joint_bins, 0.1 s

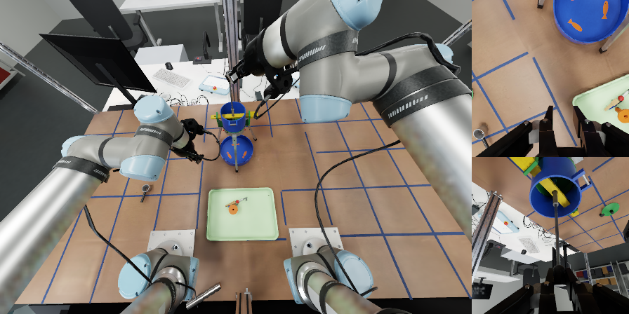R joints 100 -88 82 -127 -61 151, 592 2 536, 49 58 -64, -76 64 0, 18. L joints -97 -83 -107 -80 90 17, 418 190 272, 0 1 -100, -42 -91 -1, 29. Camera 182 -19 813, 41 4 -91, -2 -100 -5

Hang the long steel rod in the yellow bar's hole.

128 128 132 124 128 128 0 128 128 128 128 128 128 85
